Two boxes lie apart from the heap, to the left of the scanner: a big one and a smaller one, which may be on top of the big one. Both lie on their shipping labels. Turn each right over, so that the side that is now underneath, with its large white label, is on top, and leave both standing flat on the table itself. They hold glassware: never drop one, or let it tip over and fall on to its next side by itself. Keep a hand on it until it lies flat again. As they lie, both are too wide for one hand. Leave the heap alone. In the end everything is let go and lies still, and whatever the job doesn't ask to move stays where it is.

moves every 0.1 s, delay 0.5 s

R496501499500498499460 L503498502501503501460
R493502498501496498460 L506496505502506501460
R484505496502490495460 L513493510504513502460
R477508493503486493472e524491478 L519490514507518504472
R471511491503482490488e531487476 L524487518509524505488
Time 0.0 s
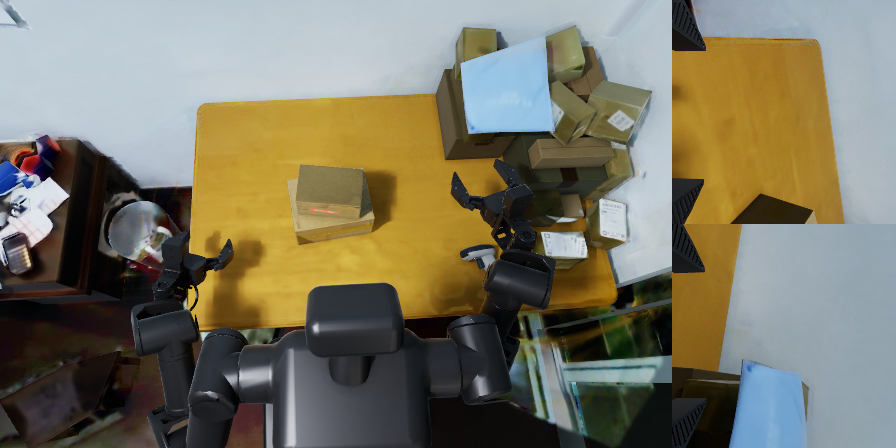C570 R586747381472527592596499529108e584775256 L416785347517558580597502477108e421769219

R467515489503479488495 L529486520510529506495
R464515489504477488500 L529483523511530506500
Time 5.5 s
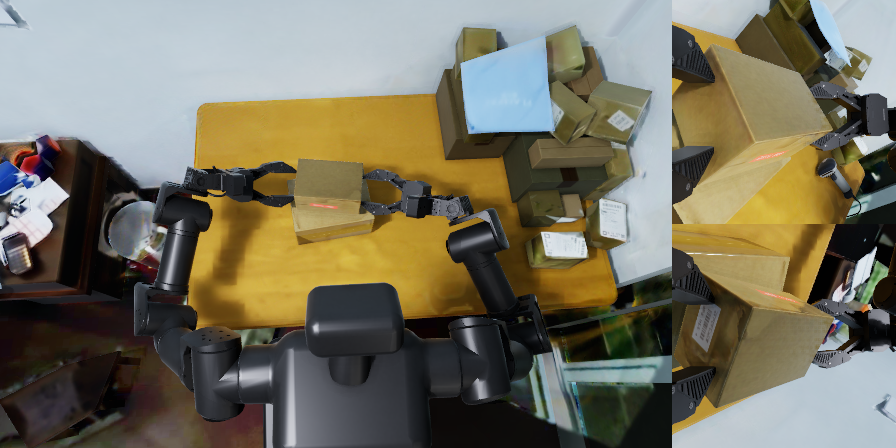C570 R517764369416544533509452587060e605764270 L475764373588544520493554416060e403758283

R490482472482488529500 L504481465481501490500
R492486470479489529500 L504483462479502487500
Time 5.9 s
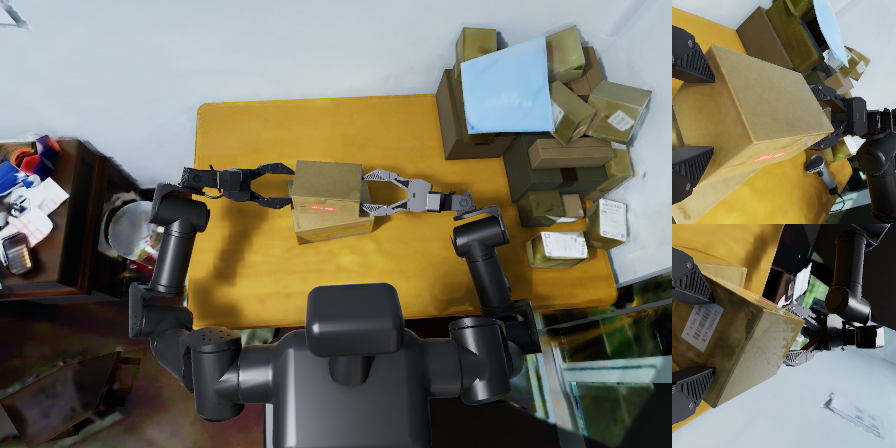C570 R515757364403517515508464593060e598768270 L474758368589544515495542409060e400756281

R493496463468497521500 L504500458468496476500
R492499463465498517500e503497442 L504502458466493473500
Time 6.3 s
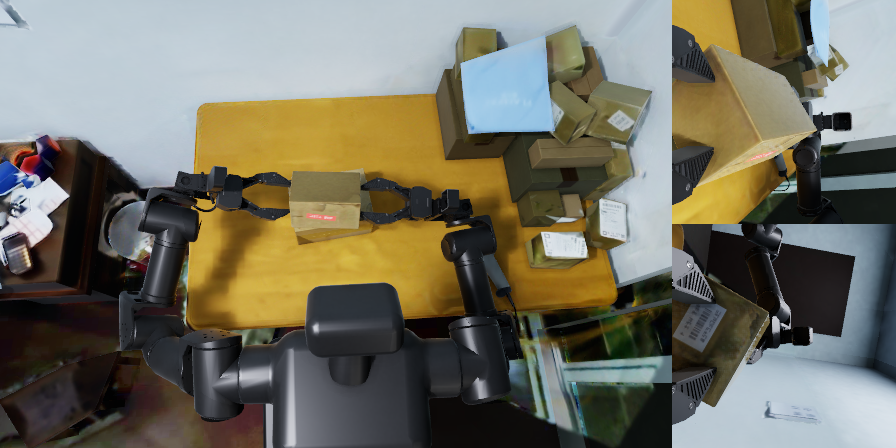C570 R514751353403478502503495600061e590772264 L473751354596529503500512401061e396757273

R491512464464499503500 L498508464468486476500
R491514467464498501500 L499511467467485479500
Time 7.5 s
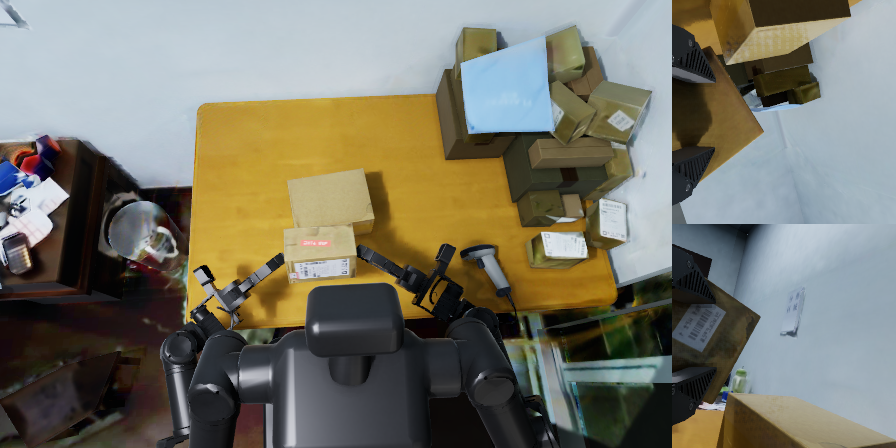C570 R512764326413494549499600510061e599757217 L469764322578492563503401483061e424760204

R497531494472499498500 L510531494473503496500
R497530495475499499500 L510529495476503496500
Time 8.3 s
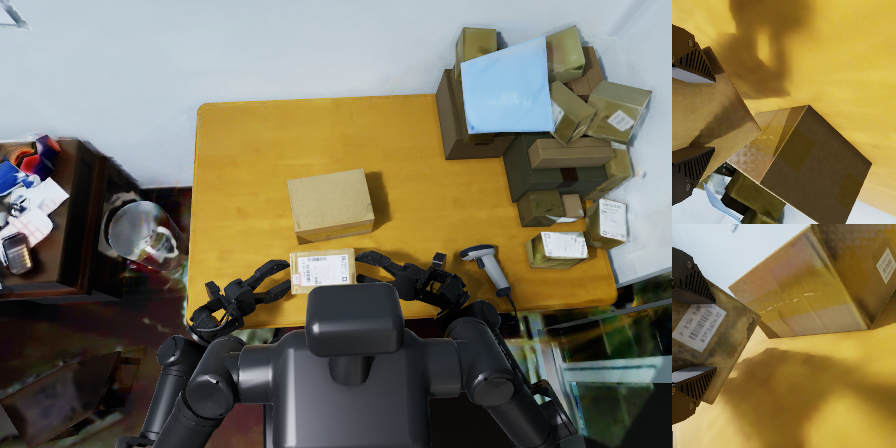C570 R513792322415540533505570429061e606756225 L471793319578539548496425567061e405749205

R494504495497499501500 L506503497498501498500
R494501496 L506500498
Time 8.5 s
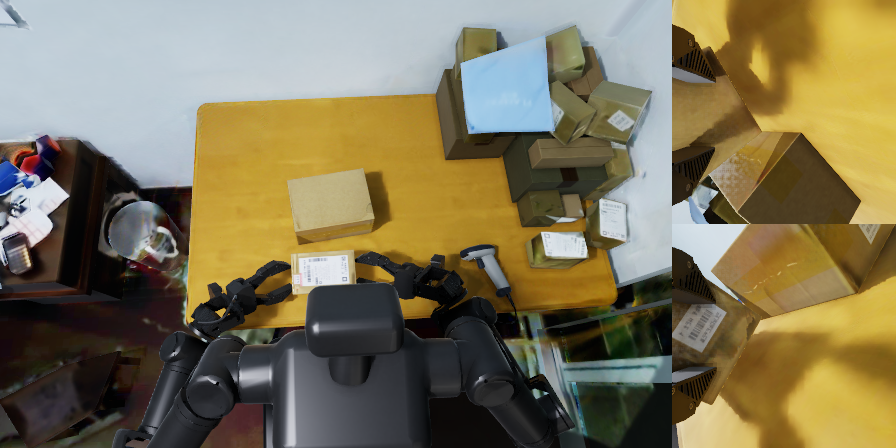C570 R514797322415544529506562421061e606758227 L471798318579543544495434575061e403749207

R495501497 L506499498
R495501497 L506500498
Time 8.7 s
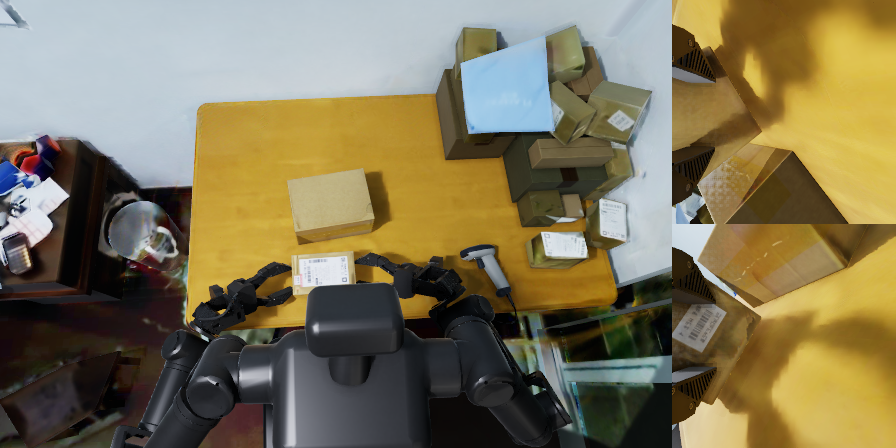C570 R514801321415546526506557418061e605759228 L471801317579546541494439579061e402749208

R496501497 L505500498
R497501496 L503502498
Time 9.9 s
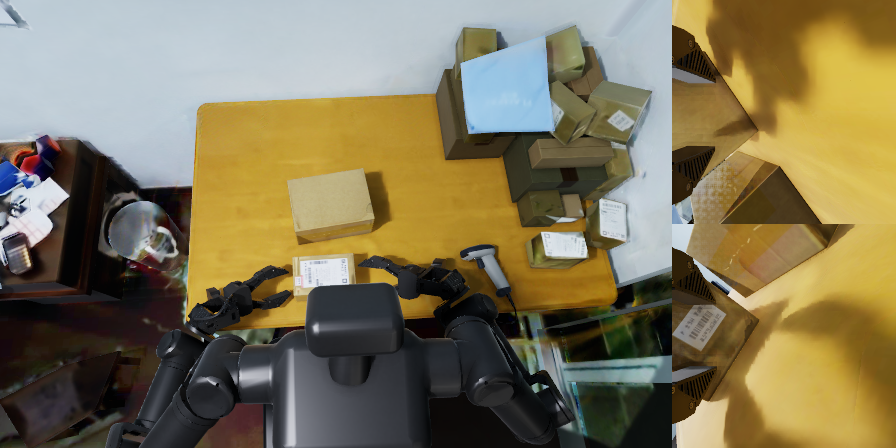C570 R517804321414546523506554416060e608758230 L467804316580545540494440580060e400749210

R538496560503501494500e499509547 L485480541506493506500
R535500563503501494500e492510549 L485481541506493506500
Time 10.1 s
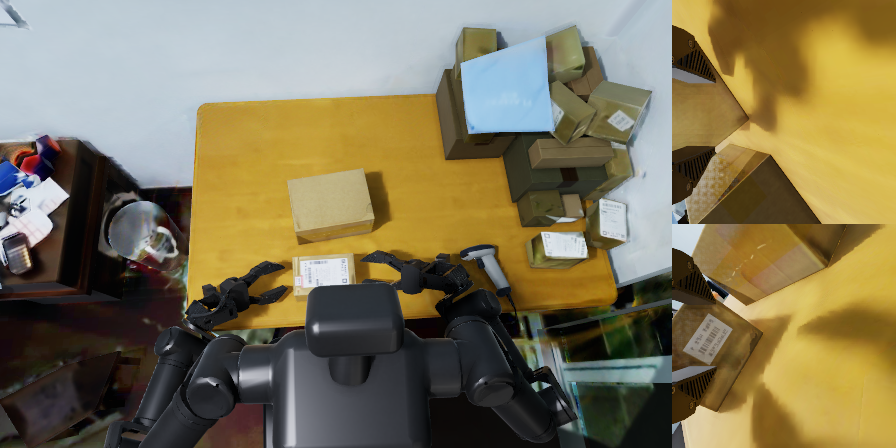C570 R520796325416549523508553416060e608758233 L463803323577547544493439579060e401750211

R525499566503502496500 L486482540505493505500
R518498566503502495500 L487482540505493505500
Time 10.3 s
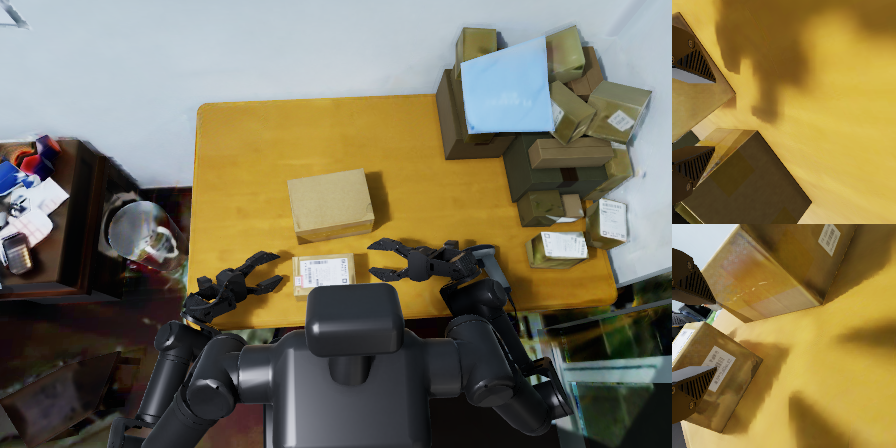C570 R526789335418551525509555417060e609760239 L460800331572549550491436577060e402753213

R510496556502501495500 L490485534504495505500
R504493547502500497500e485500543 L493487527503496504500
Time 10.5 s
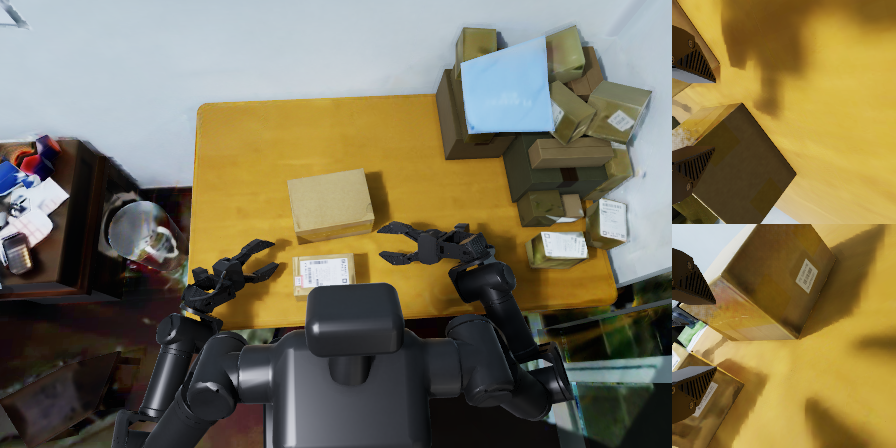C570 R535789346421555525512555418060e610761248 L456796339566550555490433574060e402756216

R500494531502500498500e485502529 L495491518503497503500
R497495520 L498494512
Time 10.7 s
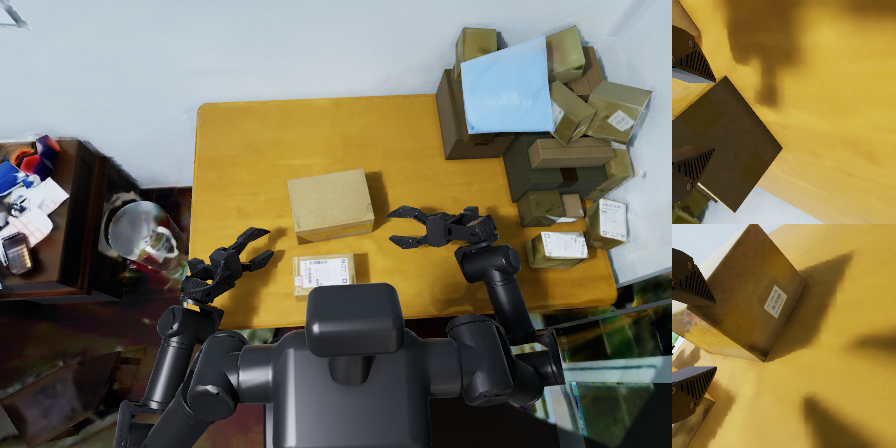C570 R540790358423557528512556418060e609762259 L453793348561551560488430571060e402758221

R498498509 L499497506
R499499503 L499499502e504503501
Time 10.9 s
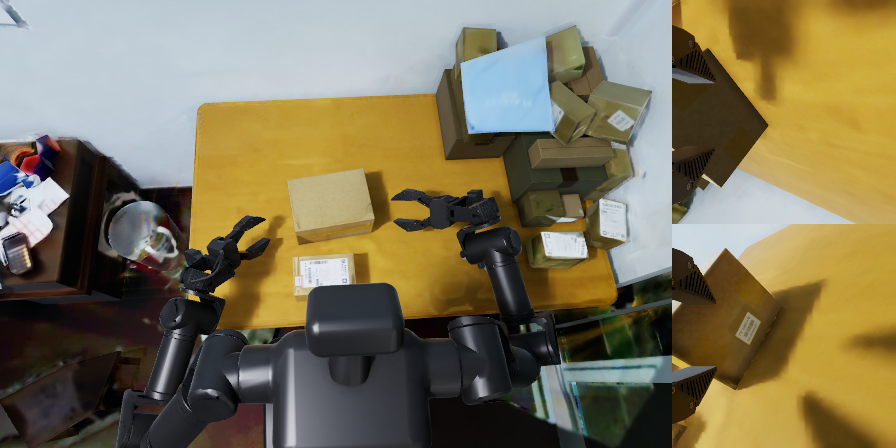C570 R543789370425560529514557419060e608762269 L451790355557551564488428568060e402761225

Le504503499
hold
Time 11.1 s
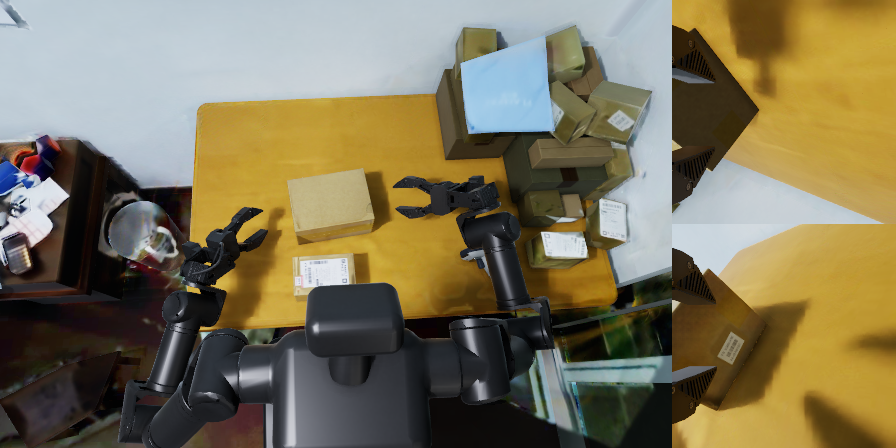C570 R544788377426561530515558420060e606762275 L449789359554551567488426567060e402762228

hold
hold
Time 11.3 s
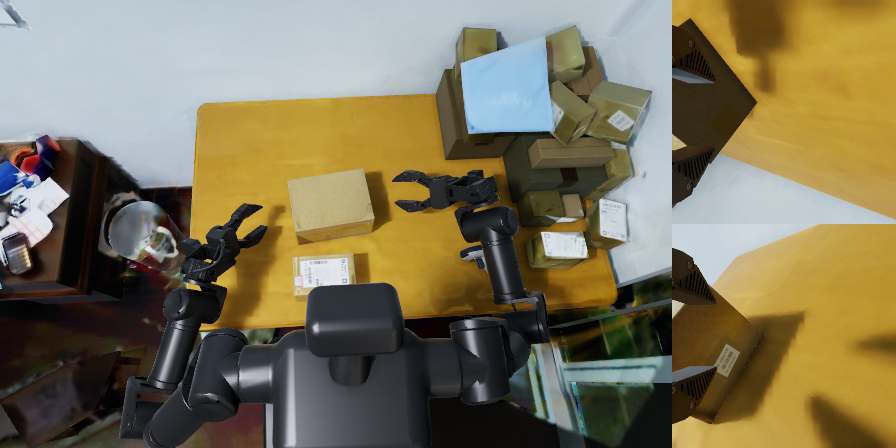C570 R544788379426561530515558420060e605762277 L449788361554551567488426566060e402762229

hold
hold
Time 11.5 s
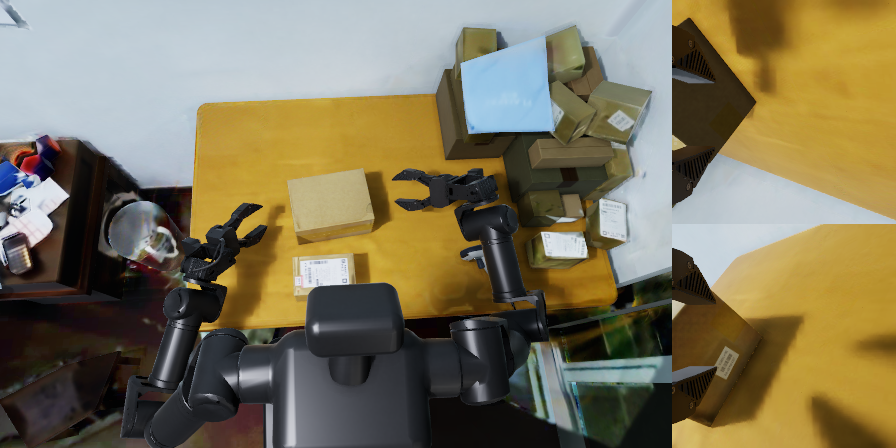C570 R544788379426561530515558420060e605762278 L449788360554551567488426566060e402763230

R496506498 L505505502
R492511497500501500500 L510511504
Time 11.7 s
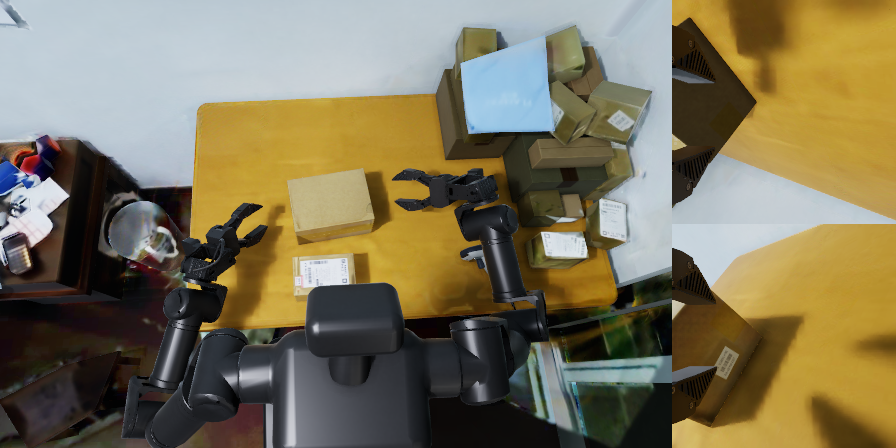C570 R543788379426561530515558420060e605762278 L449788360554551567488426566060e403763230

R479519492499502500500 L524518508500502500500
R470523490499503500500 L534523511499503500500
R466522488 L538521510499503499500
R469518489500501500500 L537517509500503499500
R477510493 L527509506
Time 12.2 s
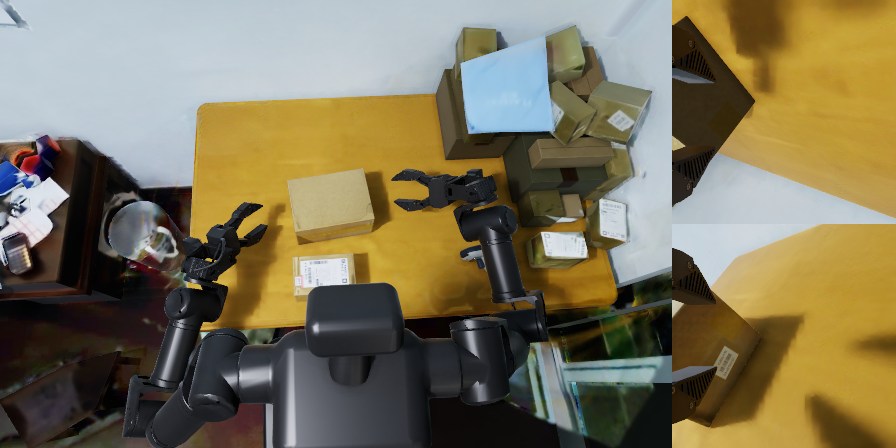C570 R542790379427561531514558420060e604763277 L451790361553551567488426566060e403764231

R483504494 L518504503
R489501498 L512501502
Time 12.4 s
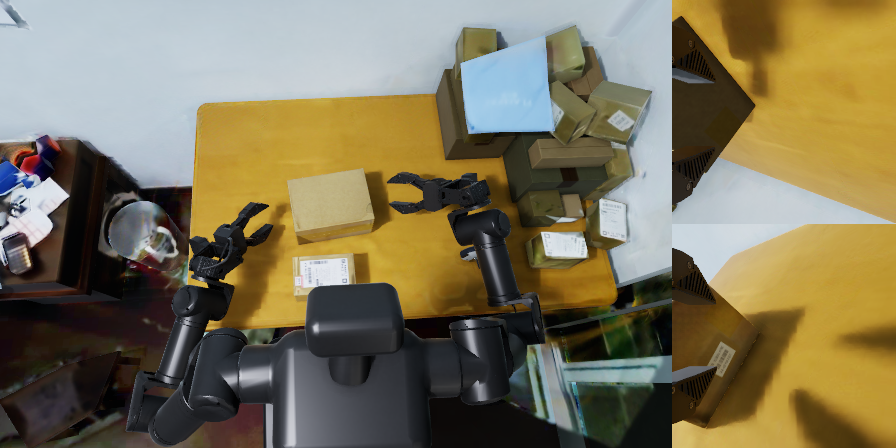C570 R538793379428561532513558419060e602764276 L455793363554552567489426566060e404765233

R489501498 L511501501
R492497498 L510497499
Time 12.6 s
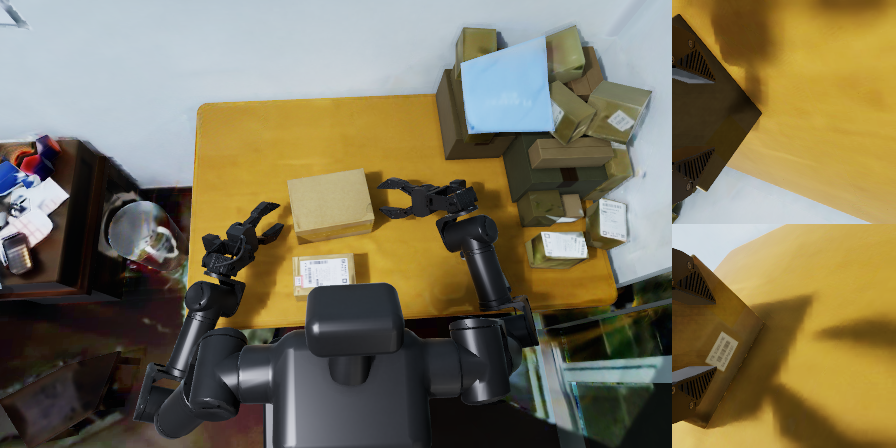C570 R531798376428561533512558419060e599767273 L464798365555552565491426566060e407769237

R492492497 L509493497
R493485497e494502501 L508486497
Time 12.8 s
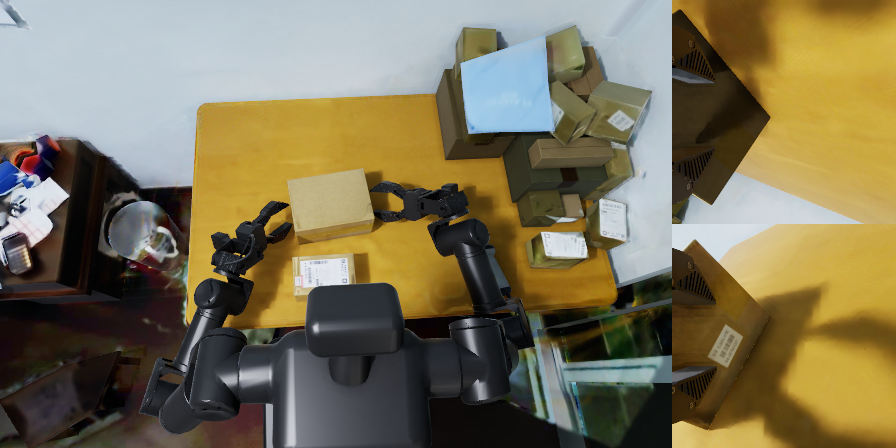C570 R528799375428561533512558419060e597768273 L467799366556551565491426566060e409770238

R493479498 L508479498
R493480499 L508479499e505503501
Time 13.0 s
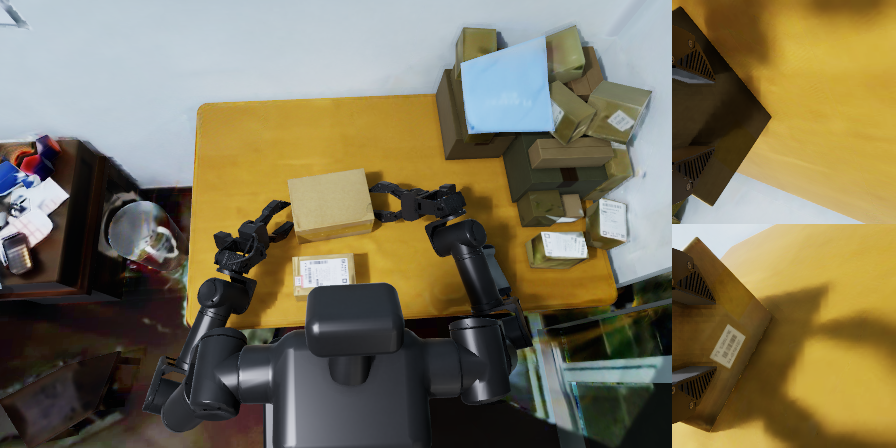C570 R527799376429562534511558419060e596768273 L468799367555552566491426566060e410771239

R494484499 L508483499e506503500
R494490498 L507490499
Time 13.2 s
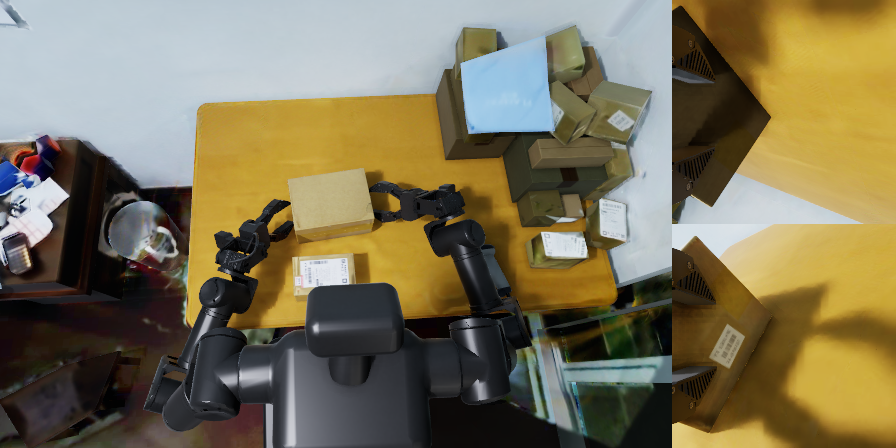C570 R526799375429562534512557419060e596768273 L468799367555552565491426567060e410771239

R493493499 L507493499
R494495498 L508495498
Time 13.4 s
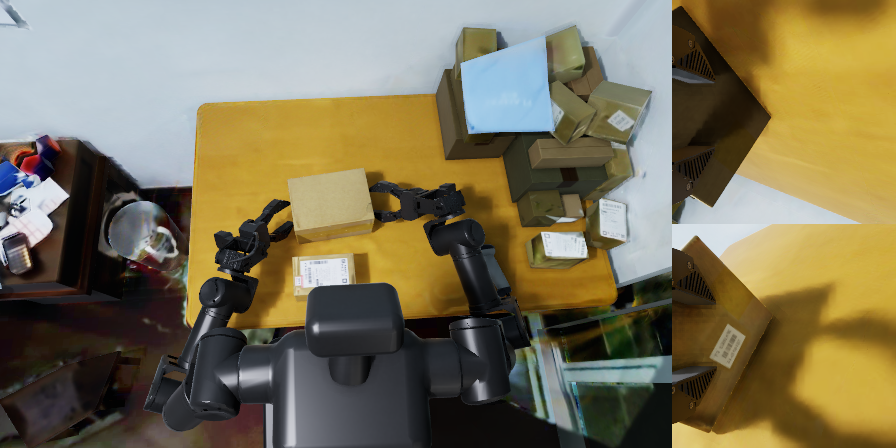C570 R526797375429563533512557418060e595769273 L468797367554553565491427567060e410771239

R494496498 L508495498
R494496498 L508495498
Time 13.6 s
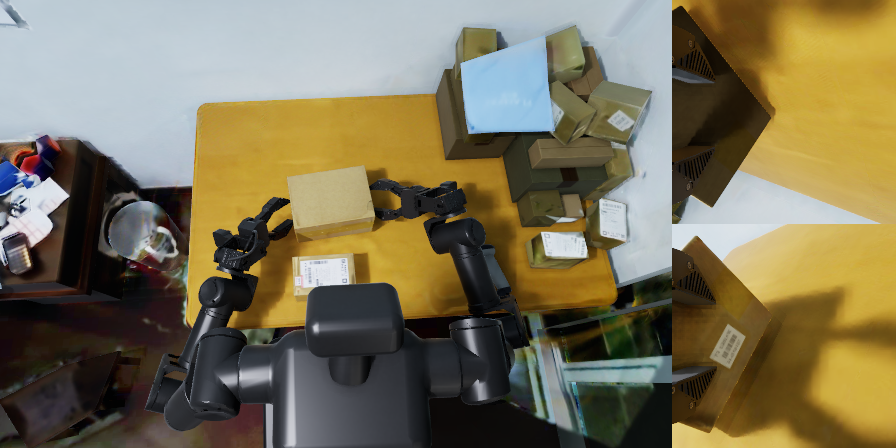C570 R526793375429562534512557419060e595769273 L468794367555553565491427567060e411771240

R494496498 L507495498
R494496498 L507495498
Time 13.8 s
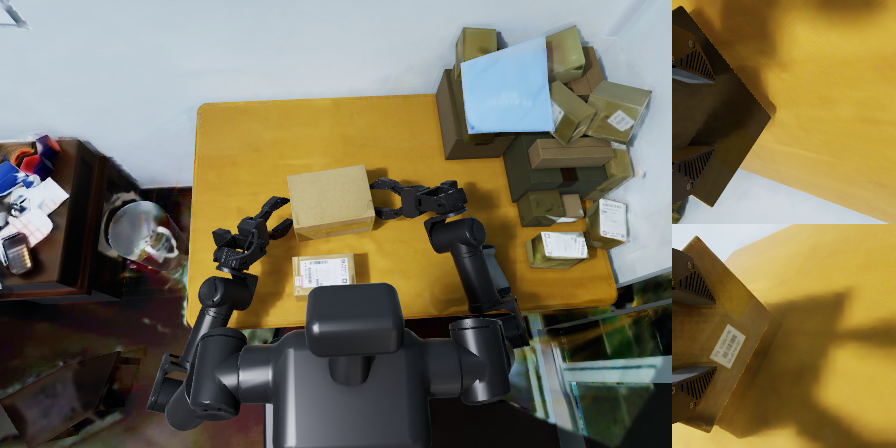C570 R526793375429562534512557419060e595769274 L468793367555553565491426567060e411772240

R494497498 L508496498
R494497498 L508496498
R494497498 L508496498
R494497498 L508496498
R494497498 L508496498
R494497498 L508496498
R494492497502499502500 L507491497502501499500
R494488497503499502500 L506487497504501499500
R492477494507499503500 L504476495507502500500
R490469492510499503500 L502468493510503501500
R487463488514499503500 L499462489514503501500
R484462484517500504500 L496462486517502502500
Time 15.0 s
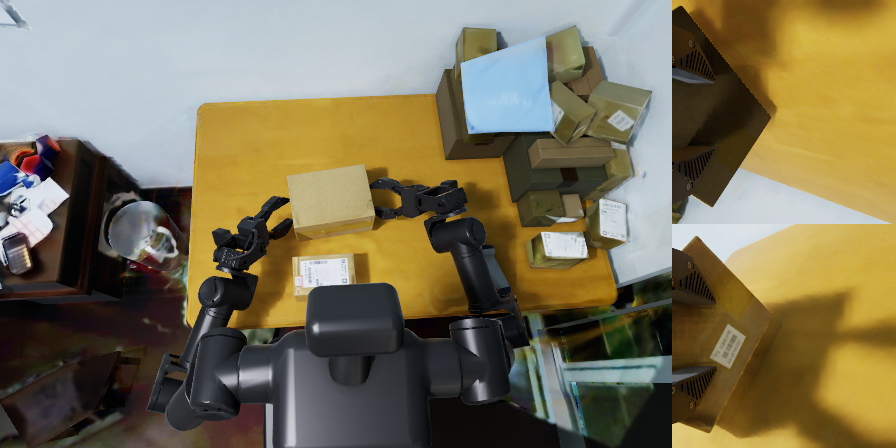C570 R526792375429562534511558419060e595769273 L468792367554552566491426566060e412771239

R482464480520500504500 L494464483521502503500
R481466479523499504500 L494466482523503503500
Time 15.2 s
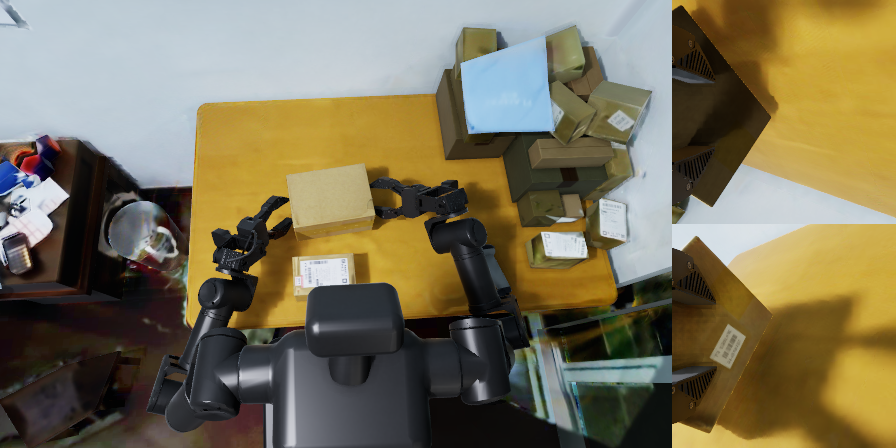C570 R526788375429560537511561421060e595769272 L468789366554550568491423564060e411771238

R481470478527499505500 L493471481526503504500
R482473477529499506500 L493474482529503504500
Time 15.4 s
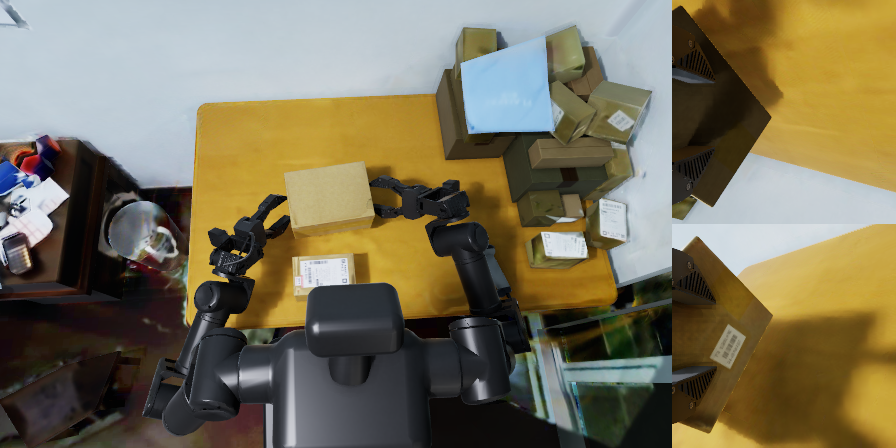C570 R524781374428555542510568428060e596769268 L466781365554543572492417556060e409769234

R483479476531498505500 L494482483531503504500
R483482478534498505500 L494484485533503505500e513505493
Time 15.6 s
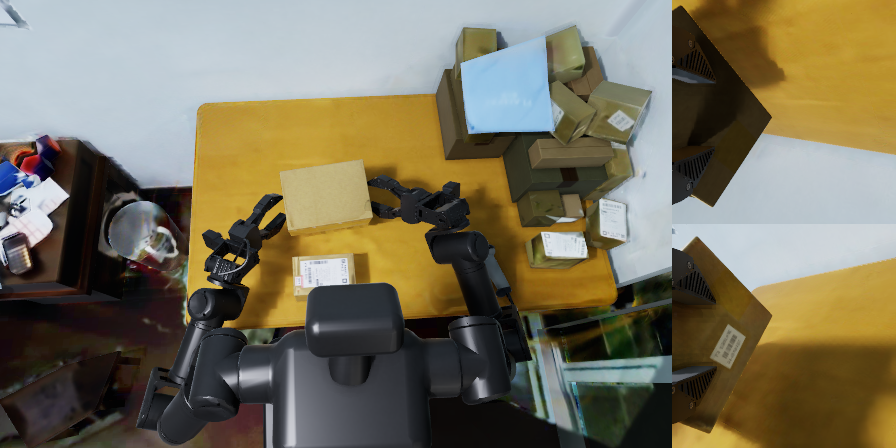C570 R522774371428547551507579439060e595770262 L464774363553533578494410542060e407766229

R485488480534496505500 L496489487533504505500e513512506
R486491482533494505500 L498490490534505505500
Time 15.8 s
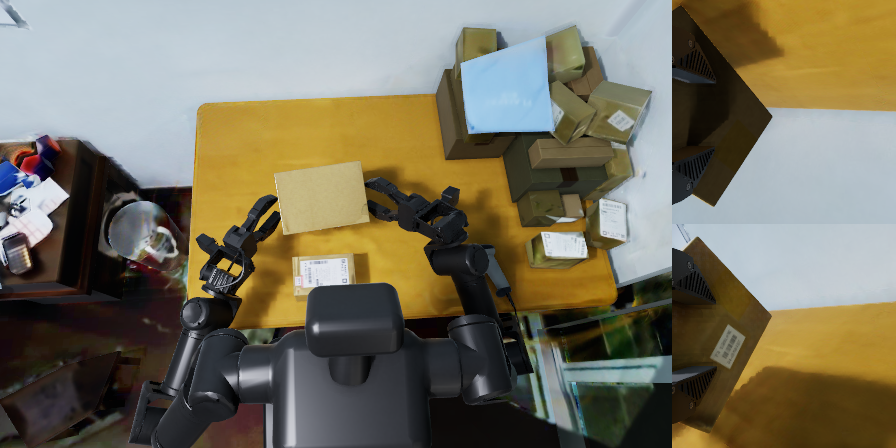C570 R519767369427534560505590456060e595771254 L461766360553518583497403523060e407763223

R489495487533490503500 L502494495533509507500
R489498490534486501500 L503497498533511509500
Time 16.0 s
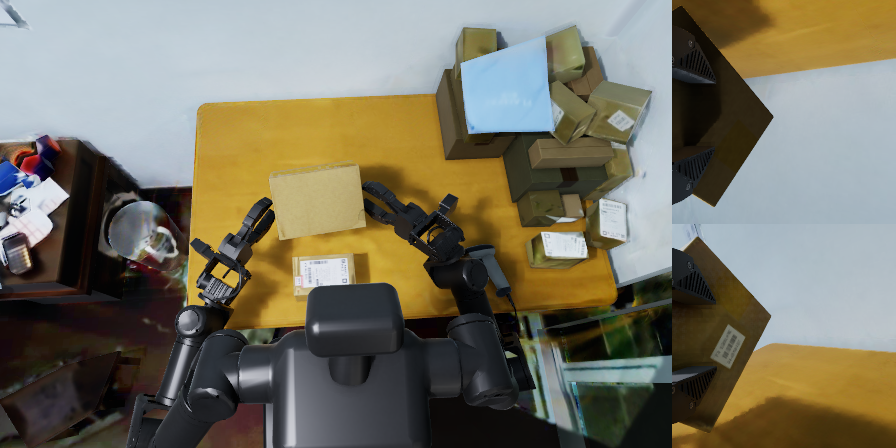C570 R517763367427521565503596473060e595770247 L459762358554504584500400505060e407762220

R490501495535482496500 L505501502533513514500
R492504498536481492500 L508504505533514517500
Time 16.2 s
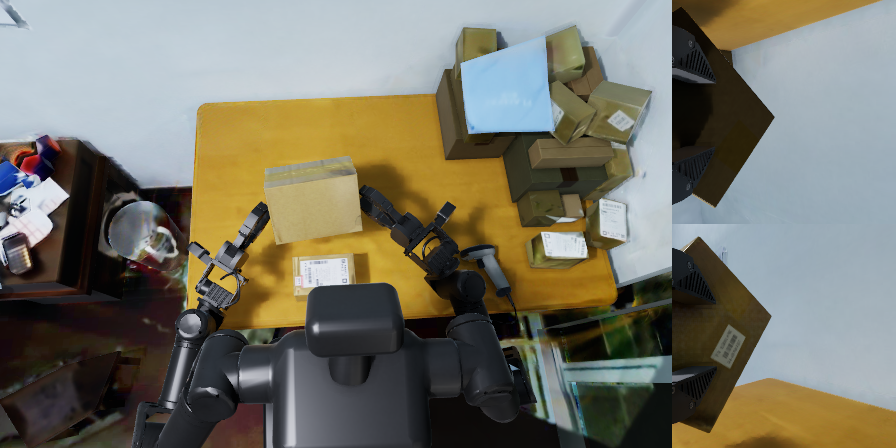C570 R514758363426496567500600506060e593770240 L456758355556480581504404474060e410764220

R494507501537480486500 L511507508533515522500
R495510504537480482500 L514510510532514525500
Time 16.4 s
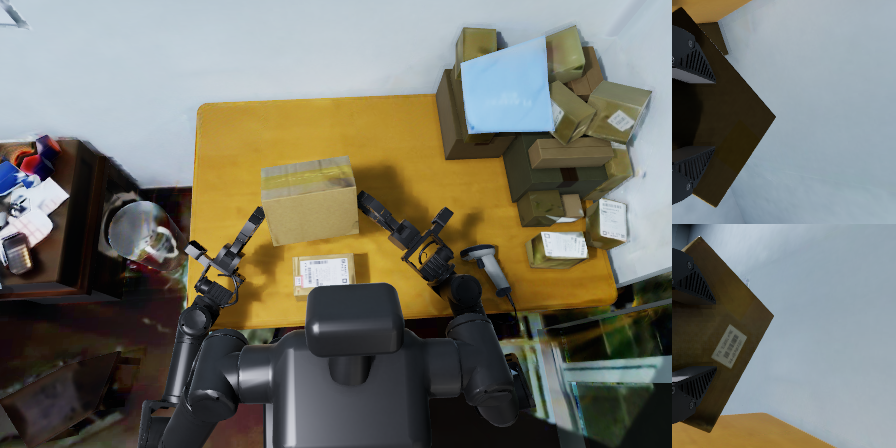C570 R514756361424483563498597525060e593770240 L456757353559467574506411455060e410766223

R497514507537482477500e505484561 L517514512531511530500e500495560
R499517508538484474500e502482552 L519518513531508533500
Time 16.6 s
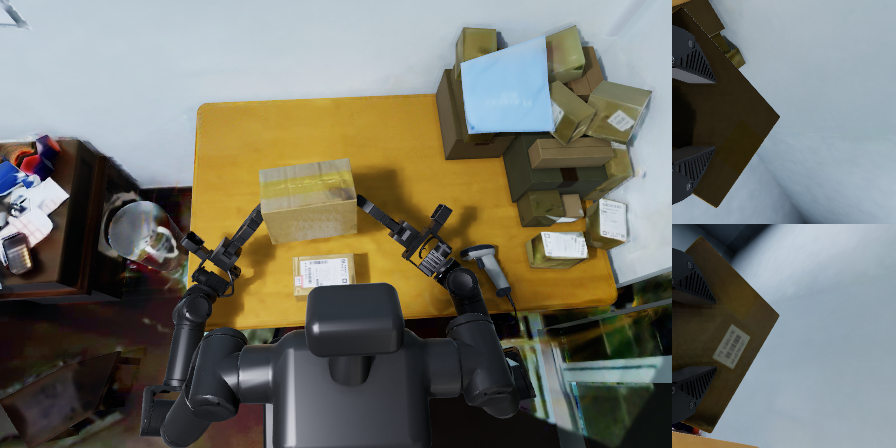C570 R513756360417467544495584554060e596770250 L456757353570454554509430429060e409769236

R503519509538488472500 L519520514532504535500
R507523510539491470500 L520523514532501537500
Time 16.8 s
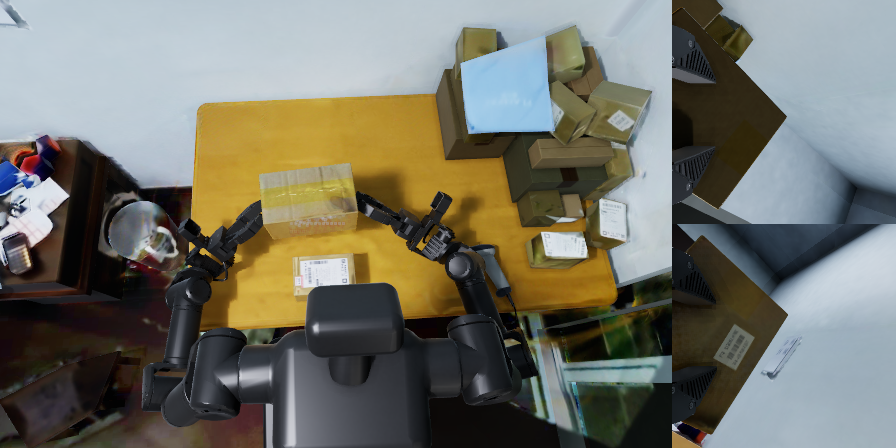C570 R513758360409467523495567574060e599768262 L457758354582455535510451413060e407770249

R509527510537496471500 L517526513530497534500
R511529509536499473500 L516527512530494532500
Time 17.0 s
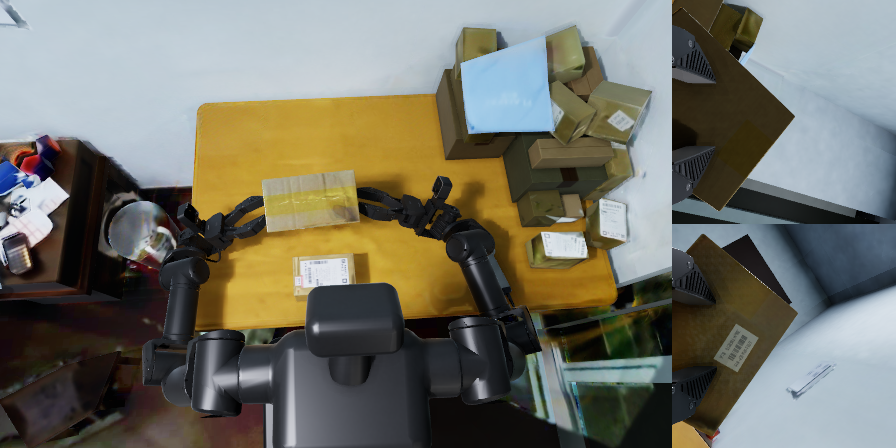C570 R513762361402480504494545589060e601765274 L459762356593468519511475404060e407769261

R509529505532502479500 L515529508527493526500
R507530503528503483500 L514528504524493520500
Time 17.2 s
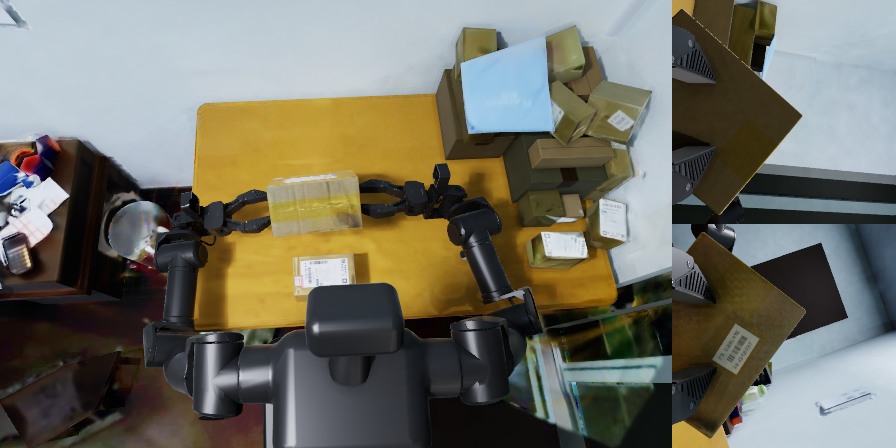C570 R515766364400503493494521598060e603761282 L462767359599490512512502401060e406767269

R504531499523503489500 L512528501521493515500
R502527498520503493500e503507478 L511524500519494511500
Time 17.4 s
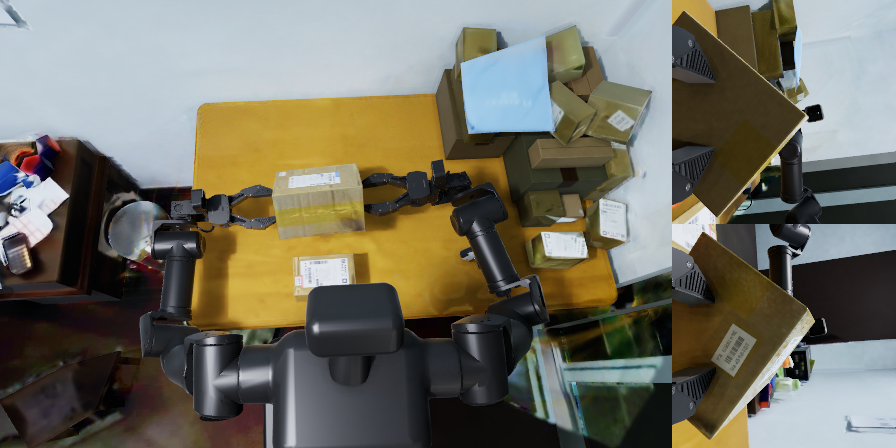C570 R518773368404527496494495600061e606757285 L464773363598514515511527404060e405765272

R500525496515502496500e499509481 L510520499515497506500
R497519496512501499500 L509517498513499503500
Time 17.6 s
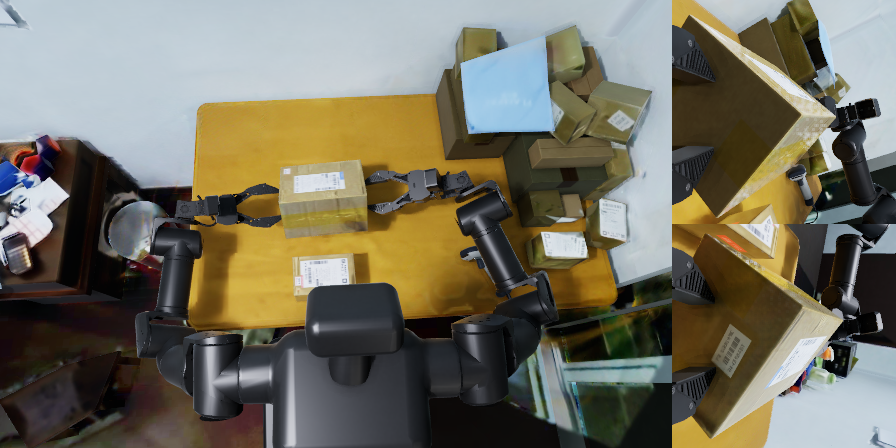C570 R521777370409541504494477597061e609756284 L466779365593527524510543411060e403764271

R495515495509500501500 L507513498509499502500
R495513494505499501500 L507511496506500500500
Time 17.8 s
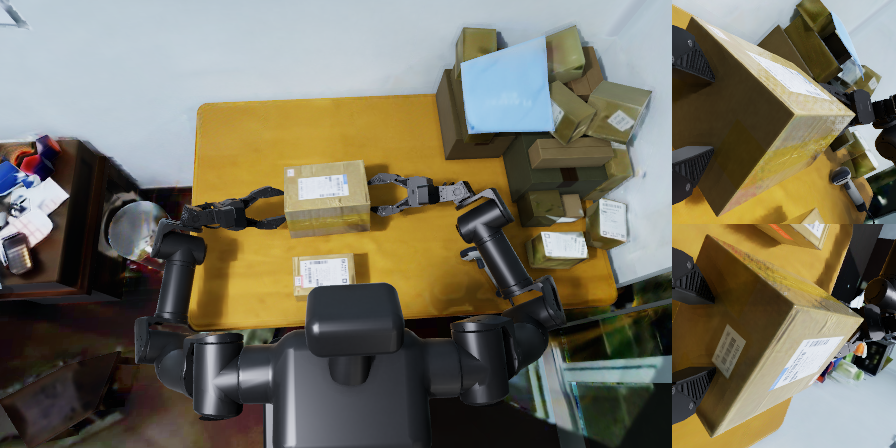C570 R524786373416551519493455589061e612755279 L467787368585536538508562422060e403766266

R494507495502499501500 L506505497504501499500
R494503495 L506502497
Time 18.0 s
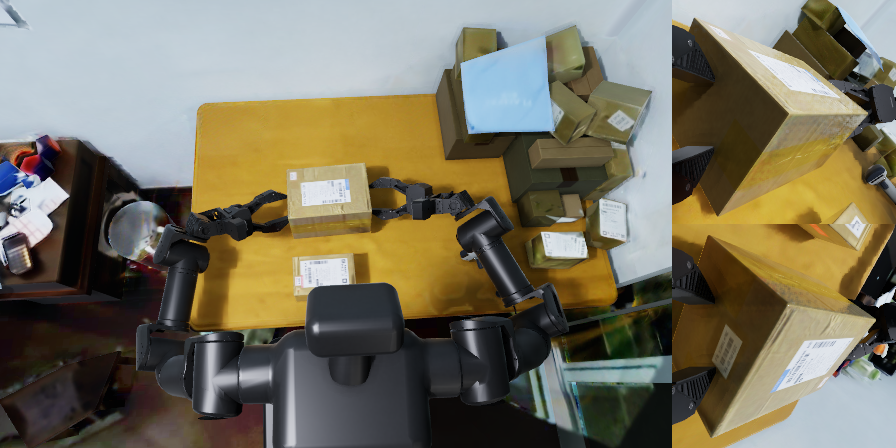C570 R525791373419552528493445583060e612756276 L468792368582537545506571430060e404767263

R494502496 L506501498
R494503496 L506501498
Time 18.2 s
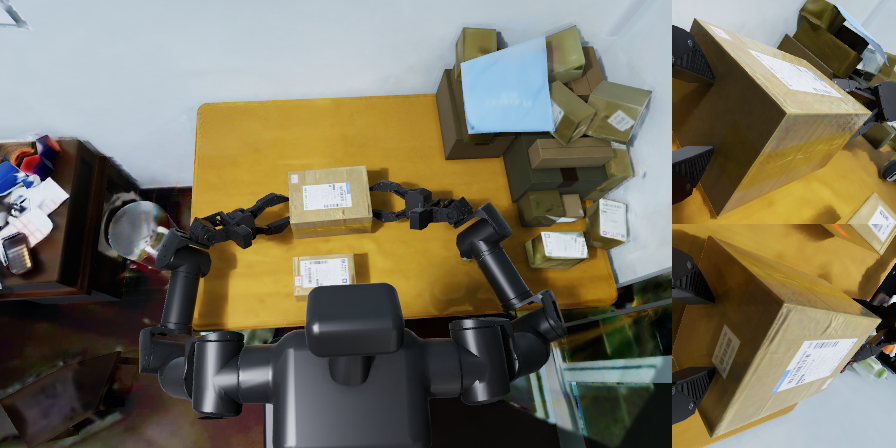C570 R526795373420551532494440579060e612758274 L468796368580536548506576435060e405768262

R495503496 L505501498
R496502497 L504501498
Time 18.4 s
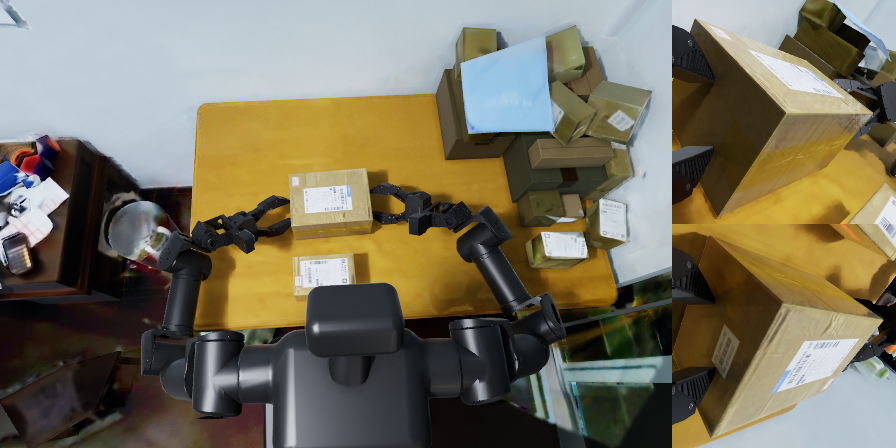C570 R526797373420550533494438579060e612758273 L468797368580535549506577437060e406768261

R500502498 L501502497
R502502498 L497503497
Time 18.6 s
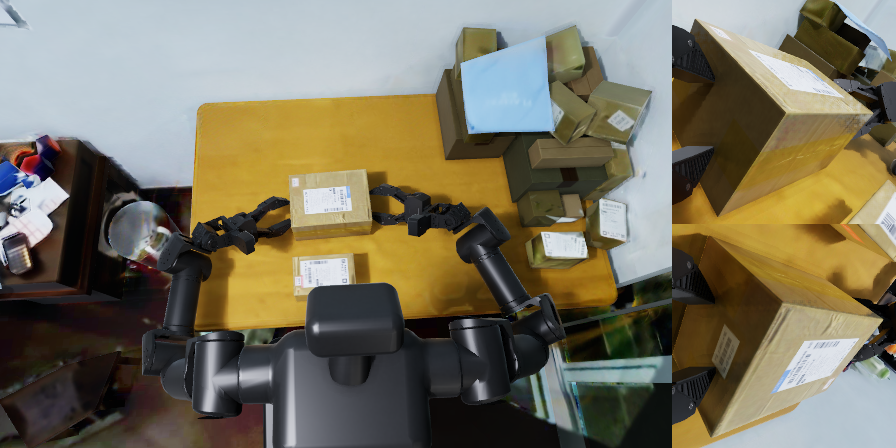C570 R526798373420550533494438578060e611758273 L468799368580534550506578437060e406769261

R509501499 L491502497
R515500500 L485501497
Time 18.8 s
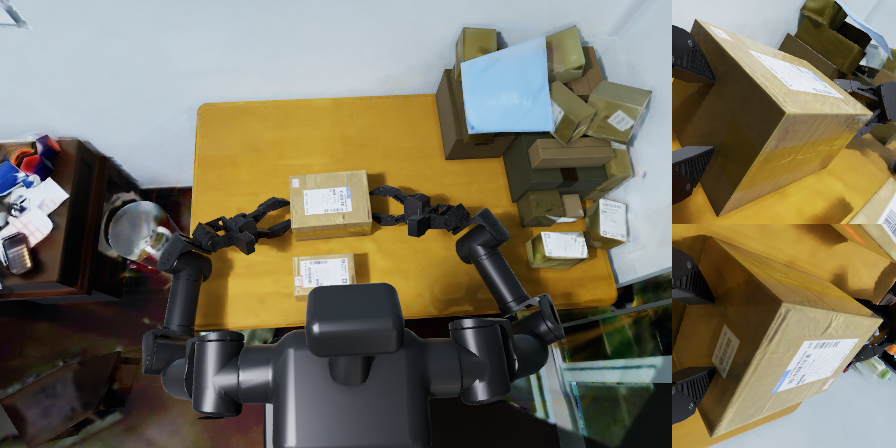C570 R526799373420550533494438579060e611759273 L468799368580534550506578437060e406769262

R522485503500500500540 L478487497500500500540
R524471503500500500540 L473474496500500500540
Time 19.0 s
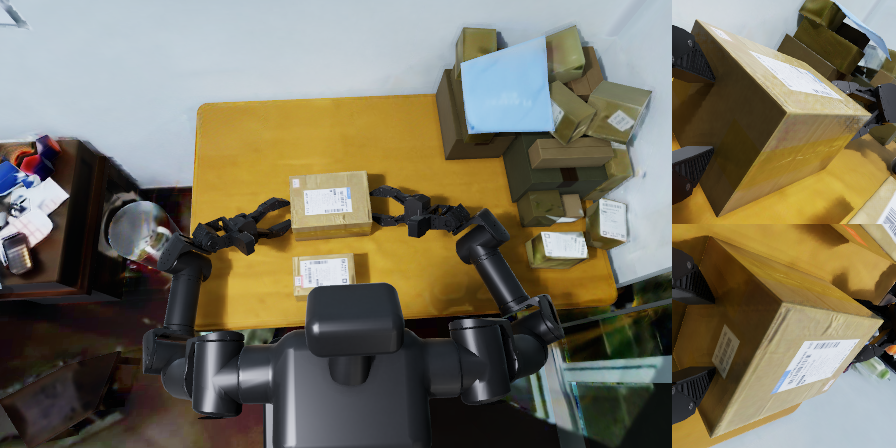C570 R526800373420550533494438578060e611759273 L468799368580533550506578438060e406769262

R530464505501500499539 L469465496500500501539
R535466504501500499521 L468464496500501501521
